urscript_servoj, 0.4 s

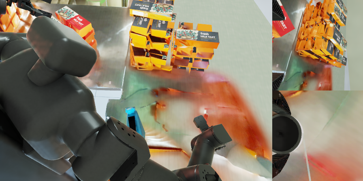R joints -33 -40 53 -63 12 29 49, 453 -369 17, 11 5 -99, 94 -34 9, 84. L joints 30 37 77 -122 13 49 -92, 269 541 489, 71 -41 -57, -51 -86 -2, 105. Camera -30 -362 1115, 37 39 -85, 73 -68 0
servoj([-0.5809, -0.6904, 0.9310, -1.0915, 0.2138, 0.4975, 0.8621]) # right
rq_move(52) # right
servoj([0.5246, 0.6507, 1.3455, -2.1353, 0.2212, 0.8587, -1.6006]) # left
rq_move(0) # left

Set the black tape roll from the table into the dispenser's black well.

servoj([-0.3695, -0.8671, 0.8072, -1.2575, 0.1124, 0.2119, 0.6168]) # right
rq_move(152) # right
